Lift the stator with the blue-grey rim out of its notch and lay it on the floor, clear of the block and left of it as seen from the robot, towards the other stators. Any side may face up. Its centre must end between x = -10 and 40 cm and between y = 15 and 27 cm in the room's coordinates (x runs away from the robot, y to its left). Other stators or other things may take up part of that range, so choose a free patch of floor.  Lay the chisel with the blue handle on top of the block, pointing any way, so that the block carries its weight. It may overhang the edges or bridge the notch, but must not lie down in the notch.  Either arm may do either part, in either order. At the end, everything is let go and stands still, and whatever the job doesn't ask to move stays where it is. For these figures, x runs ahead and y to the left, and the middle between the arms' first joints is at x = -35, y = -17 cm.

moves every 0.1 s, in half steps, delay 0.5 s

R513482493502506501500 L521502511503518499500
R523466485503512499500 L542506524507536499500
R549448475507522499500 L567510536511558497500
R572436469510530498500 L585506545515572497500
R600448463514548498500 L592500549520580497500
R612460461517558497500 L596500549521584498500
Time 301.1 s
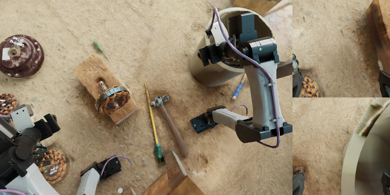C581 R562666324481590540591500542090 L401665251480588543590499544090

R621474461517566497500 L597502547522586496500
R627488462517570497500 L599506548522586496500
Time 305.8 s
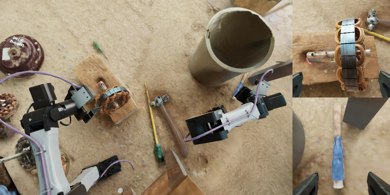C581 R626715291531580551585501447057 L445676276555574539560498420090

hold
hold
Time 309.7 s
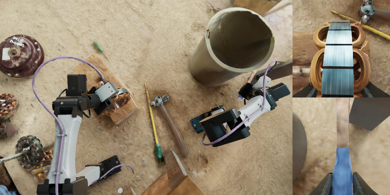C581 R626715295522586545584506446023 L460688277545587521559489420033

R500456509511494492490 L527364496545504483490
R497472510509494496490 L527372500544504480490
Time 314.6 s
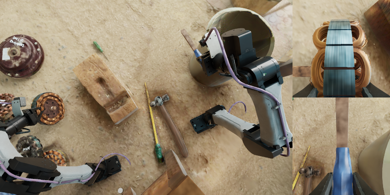C581 R548658313466582546584505553023 L372708268527576559592462506032

R348562503501492498490 L581526474490498450540
R345554504502492501490 L578528470486498452539
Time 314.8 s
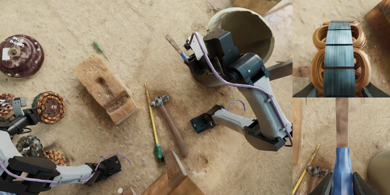C581 R536661312460583539577507564023 L371708269527574562592462505032

R342548502504492502490 L566548455472498463507
R340548501503490504490 L560552452466500469500
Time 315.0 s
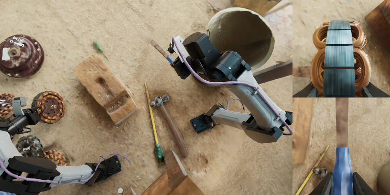C581 R523666310458584533571507570023 L371708270527574562592462505032

R340554497503490504490 L554550451464500473500
R345558495502488501490 L546538458466500478500
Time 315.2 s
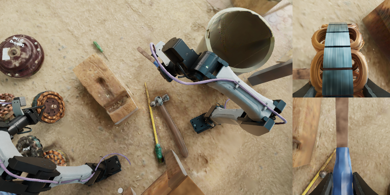C581 R511673308459587528567508574023 L372707272529569566591459503053

R349560492500488500490 L533526465472502484500
R369558493500488500490 L524522472476502490500
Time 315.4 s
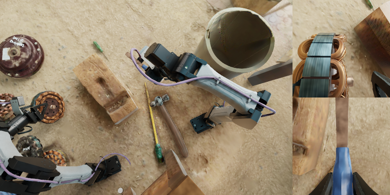C581 R498678306459588524563508577023 L374705273532563570589454500074

R389560493498490499490 L523520473478502491500
R422568494499492497490 L518518478482502491500
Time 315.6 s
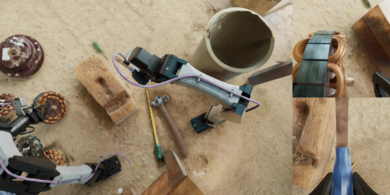C581 R485682305457588522560509579023 L376707272535563569587450501076

R439574496 L514514482486500493500
R463574497 L508510488492500494500
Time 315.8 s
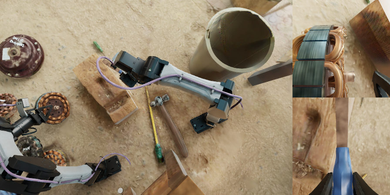C581 R472687304457588519557510582023 L378708270537564567585447503076

R471566499 L505506496
R480558503 L501504498
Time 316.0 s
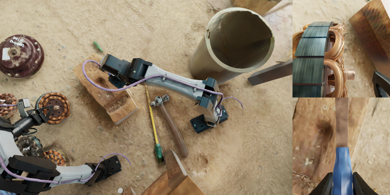C581 R461692303456588518553510584023 L379709269538565565584446505076

R489560503
R496556503 L496502503
